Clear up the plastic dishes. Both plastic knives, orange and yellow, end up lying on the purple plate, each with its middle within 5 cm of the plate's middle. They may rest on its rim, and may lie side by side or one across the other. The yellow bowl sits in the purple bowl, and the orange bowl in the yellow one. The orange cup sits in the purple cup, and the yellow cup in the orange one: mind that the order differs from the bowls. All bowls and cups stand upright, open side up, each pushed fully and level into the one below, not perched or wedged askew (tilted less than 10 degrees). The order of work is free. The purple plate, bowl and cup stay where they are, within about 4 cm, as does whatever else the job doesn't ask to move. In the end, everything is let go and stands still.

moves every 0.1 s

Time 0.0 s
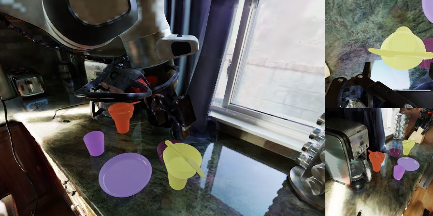C528 R509559329527596501443515581088e389474270

R503507504500492501500
R505514508500485503500
R508520512499471505500
R510524514499461507500
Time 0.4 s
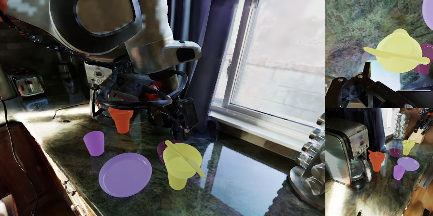C528 R509563331523597504430514570088e391474271

R512524514498454508500
R515521515498451508500
R516519516497450507500
R516519517495450507500
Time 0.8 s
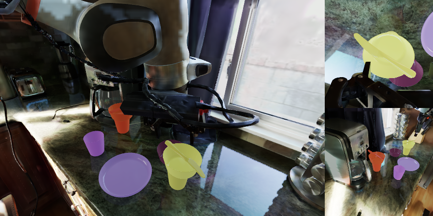C528 R511570334513599510405509528088e399475275

R514519517493449507500
R514519517493449506500
R515519516492449505500
R515519515492449505500
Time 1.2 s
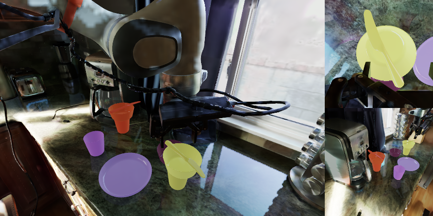C528 R513577337504600506403505477088e407476283

R513521513493456504500
R512522511494464503500
R509514508497477502500
R506506505498487502500
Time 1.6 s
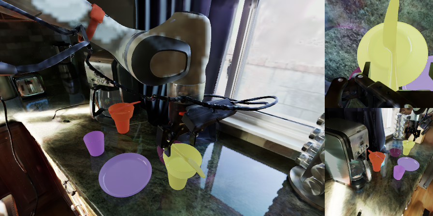C528 R515585340500600500416500446088e413479289

R506498504500493501500
R505494503500496501500
R503494503
R503495503
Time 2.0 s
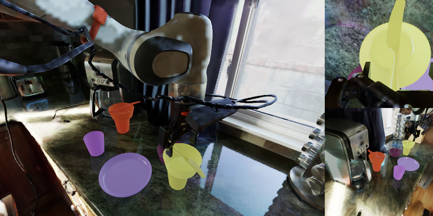C528 R516584340500600500418500443088e414479290

R502496502
R501498502
hold
hold
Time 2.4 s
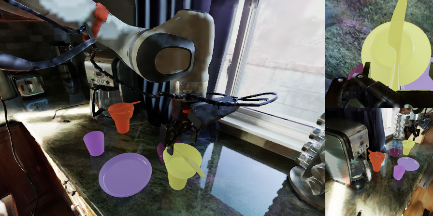C528 R516583341499600500419499442088e414479290

hold
hold
hold
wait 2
R501512499500500500460
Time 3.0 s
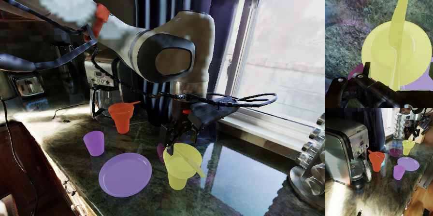C528 R516584341499600500419499442087e415480291

R503525500500500500460
R503525500500500500460
R503522500501500499460
R503514499501500498460
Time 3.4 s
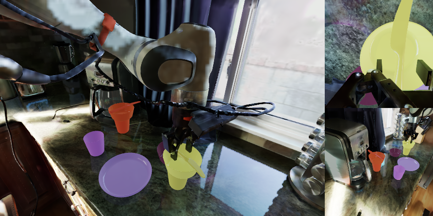C528 R516589341497600499419497442052e417481293

R502507499501500498460
R502503499502500497460
R501502499502500497462
R501502499502500498471
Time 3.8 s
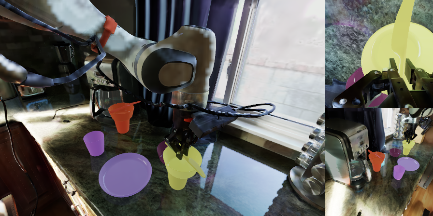C528 R517590341498600499419498442018e417481293

R500502498501500498480
R498491498501501498483
R496481498501501499483
R473472501499511499483
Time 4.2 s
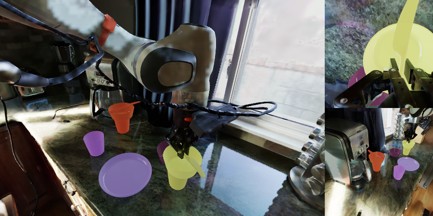C528 R518588341499600500418500443017e416480292

R451466504498521498490
R423477507495534498490
R404490509493543498490
R400515507492549499490
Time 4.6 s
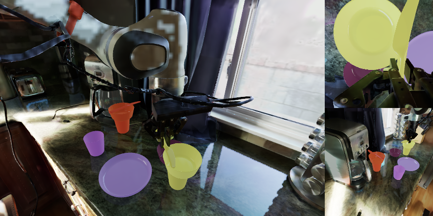C528 R500583346499600498404499472017e407477285

R404535503491552499490
R414552500491553499490
R424562500491553498490
R441564499492545498490
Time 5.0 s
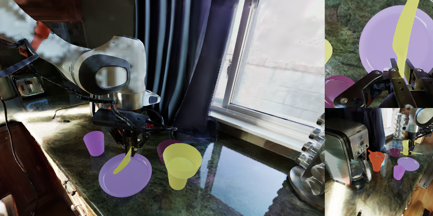C528 R473599349494599491403496524017e400475282

R455562499493538498490
R474552500496525498490
R488544501497515499490
R496532502498508499490
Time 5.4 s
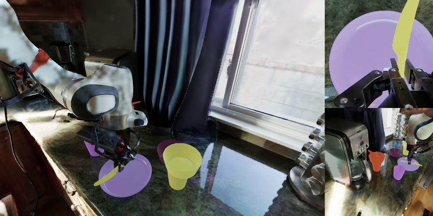C528 R464614348493599489411499546017e403476287

R499523503499505499490
R500513504499503499490
R499506504
R499502503
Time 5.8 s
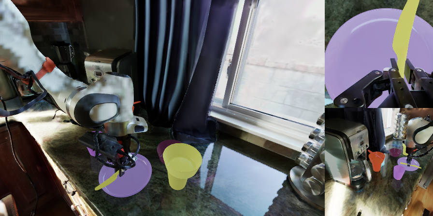C528 R464619348493599488412499548017e405477290

R499500503
R499500503
R499500503
R499500503
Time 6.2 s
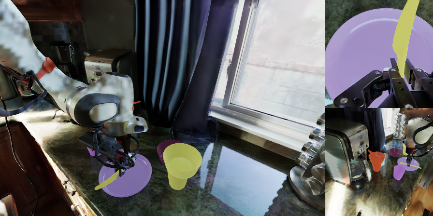C528 R464619348493599488413499549017e405477290

R499500503
R500500502
hold
R502500500
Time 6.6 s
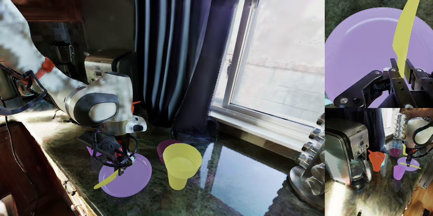C528 R463619349493599488413500550017e405477290

R503500500
R503500500
R502500500
R502500499
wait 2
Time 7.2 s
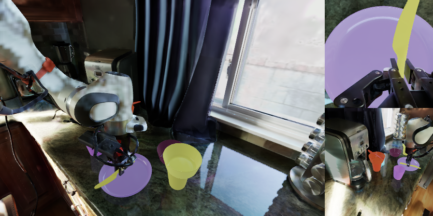C528 R463619349493599488413500549017e405477290

hold
R501500499500500500516
R500500499500500500516
R500488499500500501516
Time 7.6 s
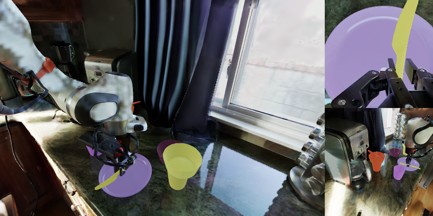C528 R464619349493599488413500549028e405477290

R500477499500500501509
R497454510503502499500
R493433521506504497500
R485424542512508494500
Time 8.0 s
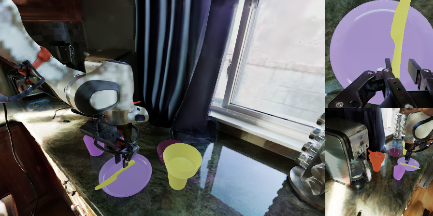C528 R466608354496600491414501551033e402476287

R476422560516510491500
R469429571518512490500
R467435576519512490500
R469446581519512489500
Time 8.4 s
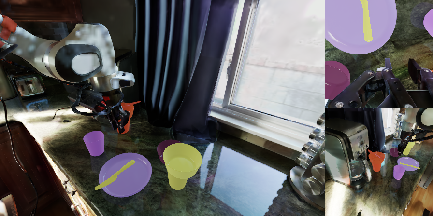C528 R460587376509599508421502561033e393474279

R472454584519513489500
R475471585517512489500
R478485586515511489500
R483497573510508492500
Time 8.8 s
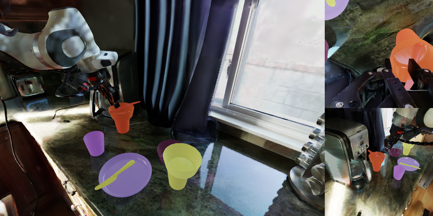C528 R452576400524594524429501570033e392475282

R488504560506505496500
R496505538503503499500
R502503522
R503501511
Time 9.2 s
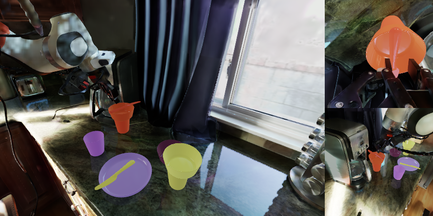C528 R449577412527593526431500573033e395476290

R502499505
R501499502
hold
hold
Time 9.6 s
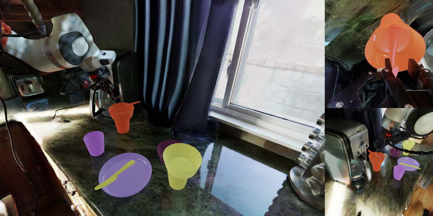C528 R450577412527592526431500573033e396476291

hold
hold
R500511499500497500500
R502521498499496500500
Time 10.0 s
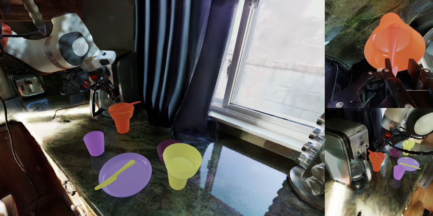C528 R450578413527592527431500572033e396476291

R502531497499495500500
R501537496499496500500
R500533496499497500500
R499526496
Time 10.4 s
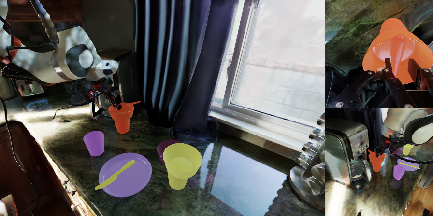C528 R451587413527593527429500570033e399477295

R499515496
R499507496
R499502496
R499500495
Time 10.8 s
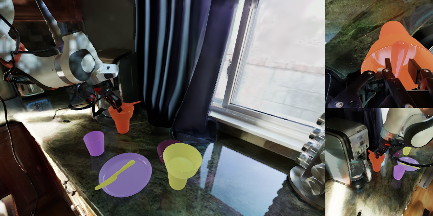C528 R450590413526593527428500570033e400478297

R499500495
R500500495
R500499496
R500498497
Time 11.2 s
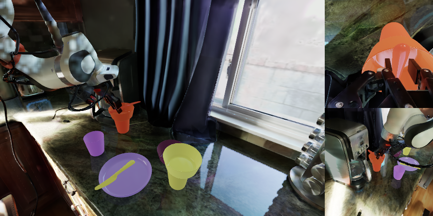C528 R450590412526593527428500570033e400478296

R500497498
R499498499
hold
hold
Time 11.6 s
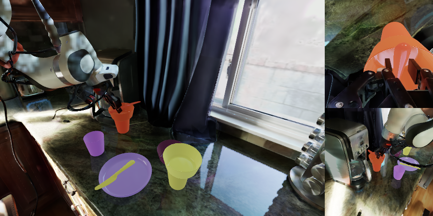C528 R451590412527593527428500570033e400477296

hold
hold
hold
hold
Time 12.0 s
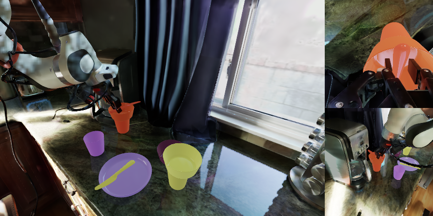C528 R450590412527593527428500570033e400477296

hold
hold
R500500501500500501467
R500500501500500501467
R500500501500500501470
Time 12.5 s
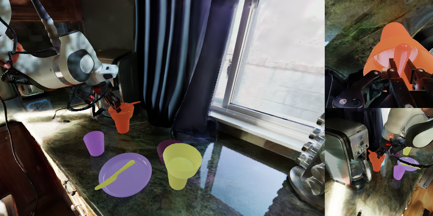C528 R450590412527593527428500570020e400477296

R500500501500500501480
R500500501500500501481
R500500501500500501481
R500490499500499501481
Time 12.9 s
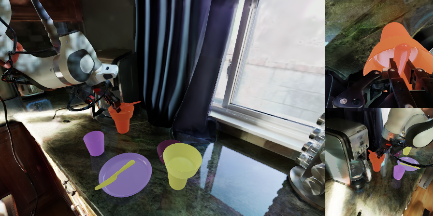C528 R450590412526593527429500570019e399477295

R501480498
R509475475500498499490
R516473452501497498490
R523488426501495496490
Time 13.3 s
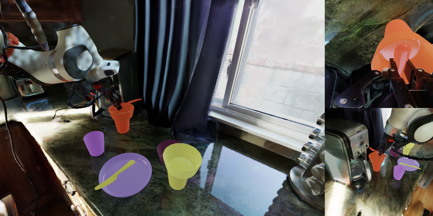C528 R453584407525592529428498569019e397476290

R526503409502494496490
R525520403503493495490
R523531402504492495490
R521536405505492495490
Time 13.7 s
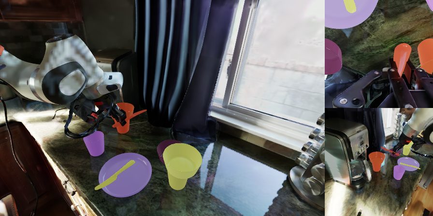C528 R463590381527591532424499565019e392474277

R520538408505491495490
R518538412505491495490
R517537415505491495490
R513538429505492496490
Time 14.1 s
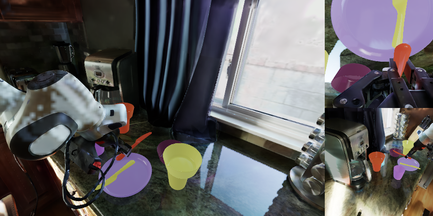C528 R471603353528588537420500560019e396475268

R510539441505493497490
R504536464503495498490
R501534481502496498490e545509503
R500528493501496498490
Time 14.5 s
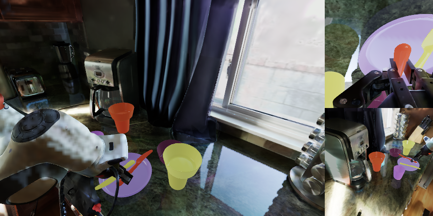C528 R473614341527587541418498558019e407477263

R501522499500497497490
R503512501499498497490
R505504501499498497490
R507499501500498497490
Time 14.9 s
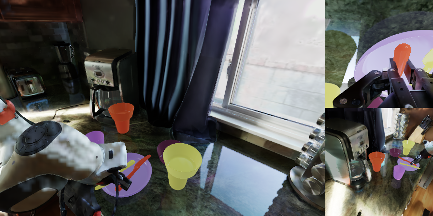C528 R471619340526587541418498557019e414478266

R508496501500499497490
R508496502500499497490e500500503
R507495502500499497490
R506496502
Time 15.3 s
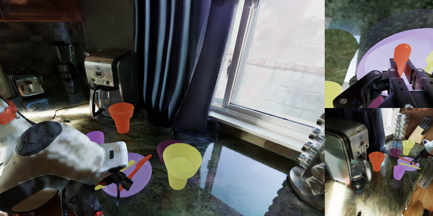C528 R473619340527587542417499556019e414478266

R503498501
R501499501
hold
hold
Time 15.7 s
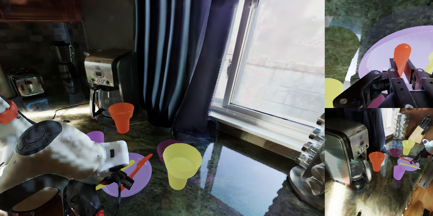C528 R473618340528587541417500556019e414478267

hold
hold
hold
hold
R500500500501500500540
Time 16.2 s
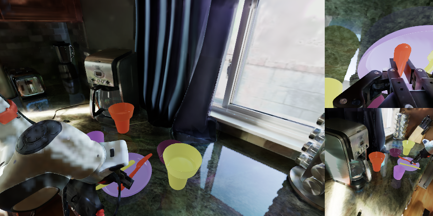C528 R473618341528587541417500556019e414478267

R500500500501500500540
R500489500501500500540
R499479499500500501540
R501455498495500502540
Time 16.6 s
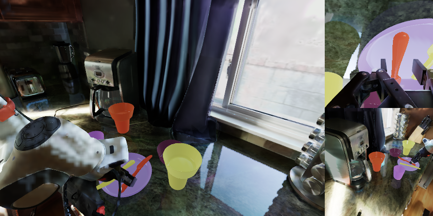C528 R474615342529586541416502555050e410477266

R502435497490501504540e404492467
R507412497481502505534e390496469
R514391496473503505525e391500474
R542394498465505504516e428495508
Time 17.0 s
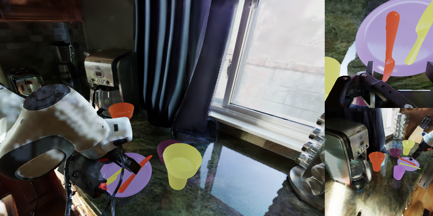C528 R474603345523591535415501553085e397475262

R568404497459507503507e470494541
R587428498457509502500e514496569
R599456504458510503500e555501590
R584493508468508503500e569504585
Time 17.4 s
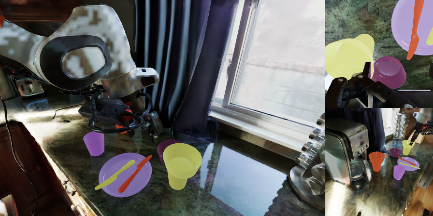C528 R491578345523597503417518553088e390475270

R567523510478506504500
R543531505486505503500
R525522498491504502500
R514507494494503500500
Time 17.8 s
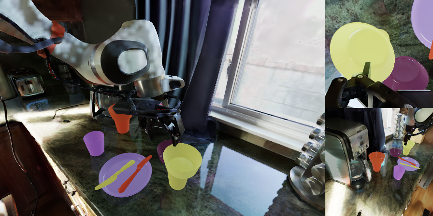C528 R504586349520598491418521553088e404476285

R508497492495503499500
R505494491496503499500
R504495490496503499500
R503497492497502500500
